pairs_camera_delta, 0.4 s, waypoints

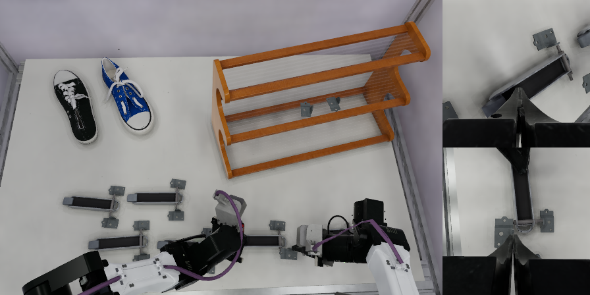R 178 240 920, -85 9 52, 10 -94 33, 2. L 58 227 966, 58 -25 78, 81 23 -53, 0. Camera 1003, 4 -42 -91

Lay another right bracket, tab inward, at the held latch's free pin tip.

R: position x=-10 y=+20 z=+1 rotation rx=-3.8 ry=-4.1 rz=+0.9 grip=-2 | L: position x=-4 y=+5 z=+5 rotation rx=-0.6 ry=-1.4 rz=+0.6
